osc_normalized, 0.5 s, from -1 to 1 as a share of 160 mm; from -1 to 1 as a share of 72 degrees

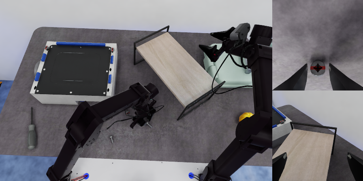R 507 -291 307, 62 70 -35, 74 -67 -3, 88. L 252 -57 19, -24 -24 -94, 75 -66 -3, 30. Camera -6 6 861, 45 -1 -89, 0 -100 1

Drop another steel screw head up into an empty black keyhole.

[0.000, 0.000, 0.000, 0.000, 0.000, 0.000, -1.00, 0.003, 0.016, 0.033, -0.004, -0.002, 0.005, 1.00]
